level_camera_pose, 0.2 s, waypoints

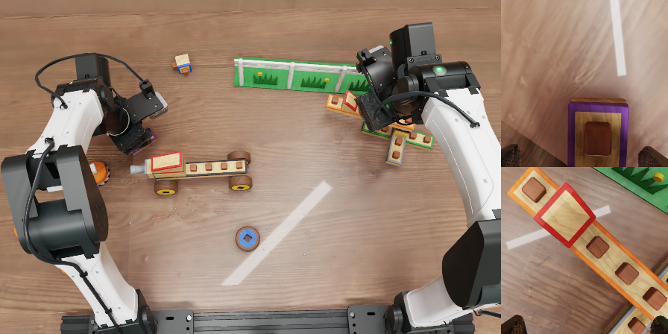R 243 736 381, -5 93 35, 90 -11 43, 58. L -248 864 386, 20 96 20, 59 5 -81, 57. Camera 903, 0 94 33, 100 0 0
R561684345495593535590489543058 L438716347520596520559505419057

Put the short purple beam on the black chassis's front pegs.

R561684345495593536590489543058 L437721344520597514560499420051
